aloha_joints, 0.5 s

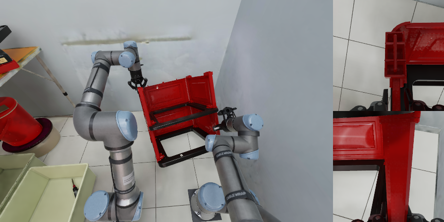R joints -99 -60 -137 -41 103 -20, 369 -400 351, 53 14 -83, 26 -97 0, 26. L joints -93 -119 -47 -111 88 -17, 647 97 458, -12 -3 -99, 25 -97 0, 26. Camera -129 -55 1062, 68 -3 -73, -6 -100 -1
[-1.618, -2.073, -0.828, -1.930, 1.536, -0.303, 0.29, -1.728, -1.051, -2.396, -0.723, 1.800, -0.353, 0.29]

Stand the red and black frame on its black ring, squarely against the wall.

[-1.670, -2.045, -0.844, -1.809, 1.579, -0.308, 0.00, -1.758, -1.109, -2.546, -0.380, 1.823, -0.299, 0.00]
